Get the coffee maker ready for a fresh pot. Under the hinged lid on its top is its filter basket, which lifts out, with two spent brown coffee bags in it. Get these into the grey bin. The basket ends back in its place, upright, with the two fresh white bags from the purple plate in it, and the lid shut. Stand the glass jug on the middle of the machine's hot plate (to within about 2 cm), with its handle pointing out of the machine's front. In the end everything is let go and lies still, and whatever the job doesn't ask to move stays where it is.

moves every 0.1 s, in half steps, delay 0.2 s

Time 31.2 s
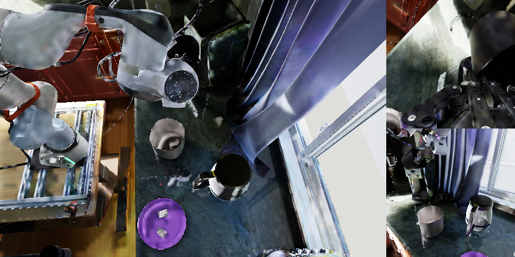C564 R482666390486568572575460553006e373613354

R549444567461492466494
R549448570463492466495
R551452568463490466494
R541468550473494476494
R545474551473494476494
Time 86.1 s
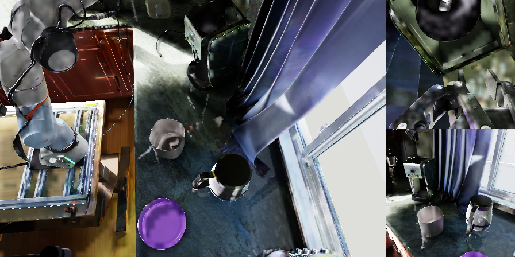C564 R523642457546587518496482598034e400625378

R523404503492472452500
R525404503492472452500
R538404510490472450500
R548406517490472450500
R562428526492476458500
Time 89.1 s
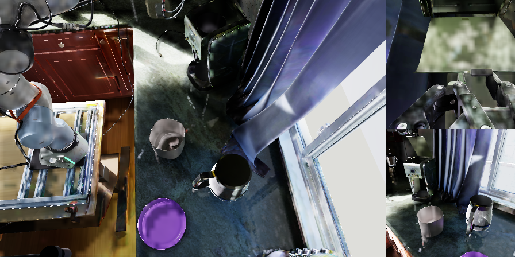C564 R522631456572561535458497591034e381615368

R428586464487498513500
R441568471490498510500
R446572474490498510500
R452576477490496510500
R456580479489496511500
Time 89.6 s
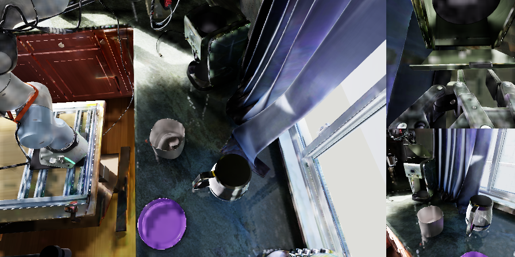C564 R514643452567567532459497591034e373613365

R460570483491496508500
R469560486491496506500
R473550490493496504500
R479540493494496503500
R482534496494496503500
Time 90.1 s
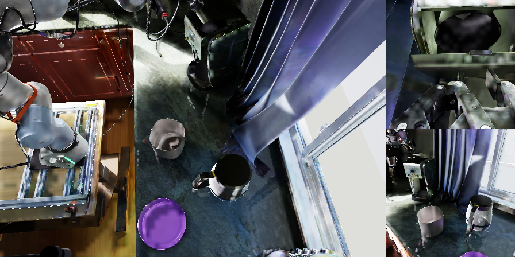C564 R509656449562573529459498591034e371613364

R484528499496496501500
R486524500
R487524501496496501500
R489522503
R490522504
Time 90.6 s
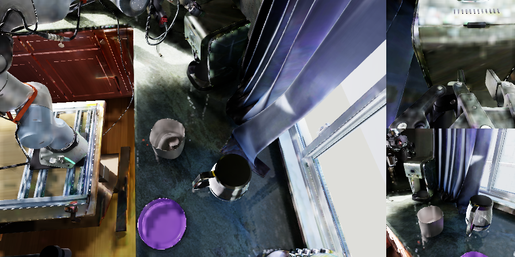C564 R508662448559575528459498591034e371613364

R490518504
R491514506
R494510506
R494506506
R494504506
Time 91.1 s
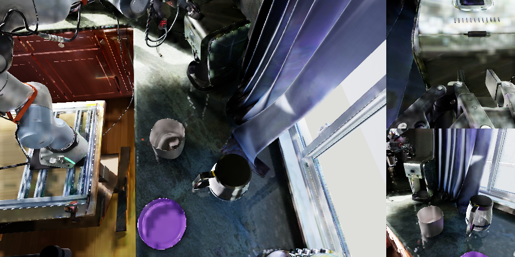C564 R507664448558576527459499591034e371613364

R494504506
R496504504
R497504500
R499500499
hold
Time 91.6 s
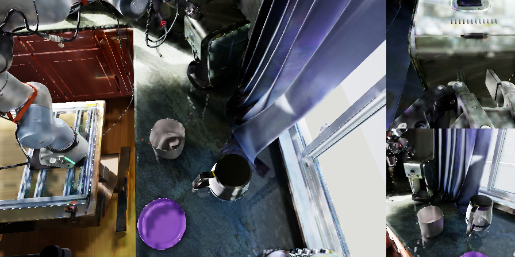C564 R507665449559576528458499591034e371613365

R500498497
R500498497
hold
hold
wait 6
R480498483500510503513
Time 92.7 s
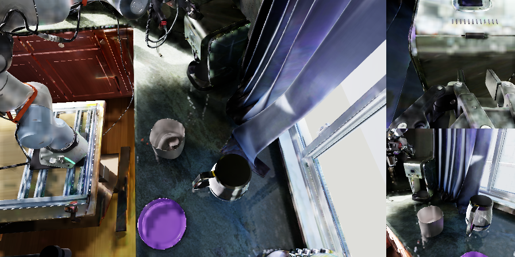C564 R507665449559576528457500591034e371613364

R459496467500520506513
R448500442503532508510
R442504422503538511500
R448506419503536508500
R459514411503538508500
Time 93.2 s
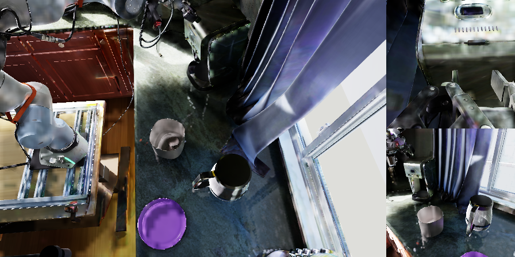C564 R503665445560577523465499594047e367612363

R468520408503540508500
R476522414504538510500
R482526414504538510500
R485528411504540510500
R489526418503538508500
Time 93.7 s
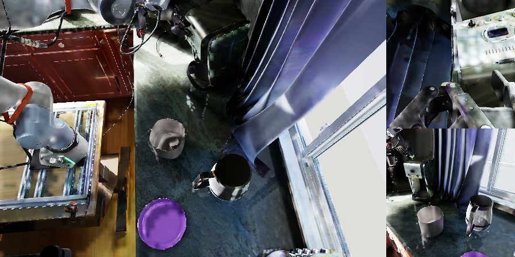C564 R497668428560579511486496599047e357612361

R492528418503538508500
R493530417504540507500
R495528424504538507500
R496530422504538507500
R498532421506540509500
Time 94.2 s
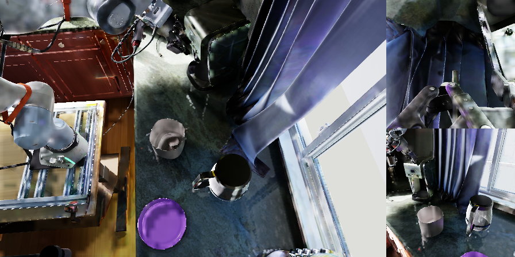C564 R497674412557582499509494599047e353612361

R498528426504538507500
R502530425503538508500
R503534424503540508500
R505532431504538507500
R509536429504538507500
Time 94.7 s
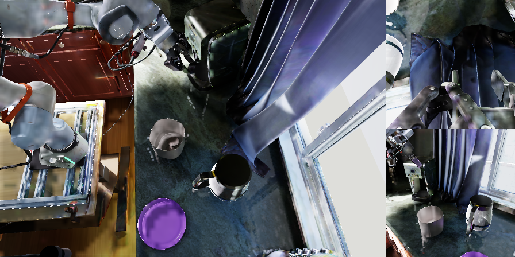C564 R497680398552585490529494595047e352612362

R512540429506540509500
R514540435506536509500
R517542435504538510500
R519544431504540510500
R520540438504536510500
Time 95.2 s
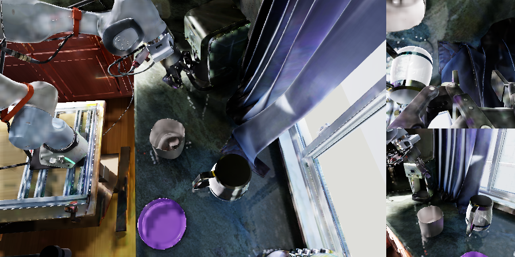C564 R497687381544587479552494585047e355612363

R523540438506538509500
R524540434506540509500
R526536438504538507500
R526538435506538509500
R529540432506540509500
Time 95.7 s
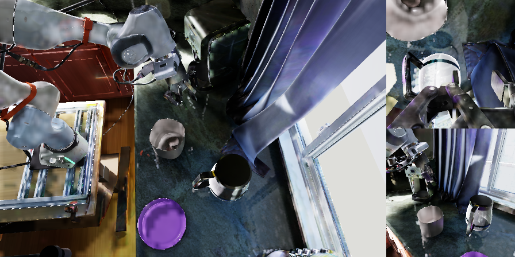C564 R498695368535589472568495573047e360612363

R527538436506536509500
R529540432503538508500
R529542429503538508500
R529540432501538510500
R529542429494534508500
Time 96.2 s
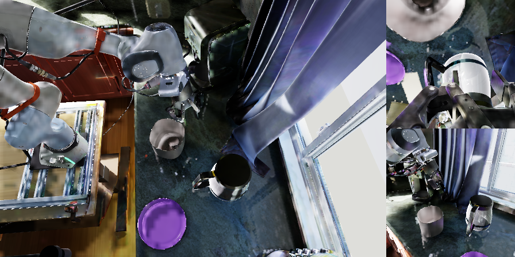C564 R499703352524591467584498554047e369612361

R530544425486530508500
R530544431483528508500
R529548429477526508500
R529548427473524507500
R529544432475520506500
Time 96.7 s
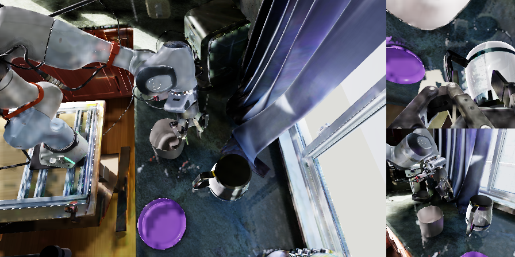C564 R501711338513589457592505538047e379614358

R529546435475520506500
R527542439475520506500
R526538446477518506500
R524534456482516504500
R523524472486512503500
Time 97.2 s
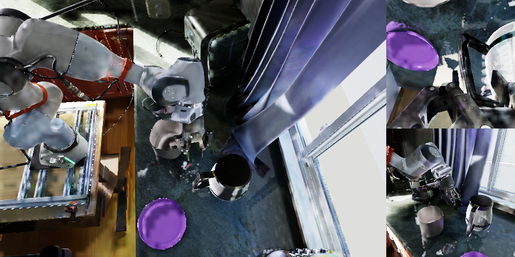C564 R502719324504581441595515527047e390617355

R521520479490510501500
R520516483492508500500
R517514486492508500500
R514514486492508500500
R516516487493508501500
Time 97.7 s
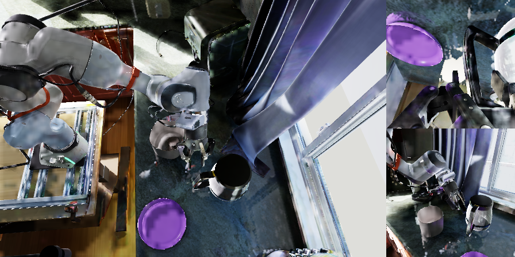C564 R503723318500576435596518522047e396619353

R516516487493506501500
R516516487493506501500
R514514492494506500500
R514510497494506500500
R516506501497506500500
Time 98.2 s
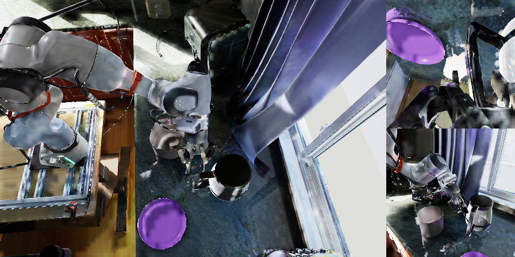C564 R503725315499574433596519520047e398620353

R514504503
R514504503
R513504504
R513506504
R508506503
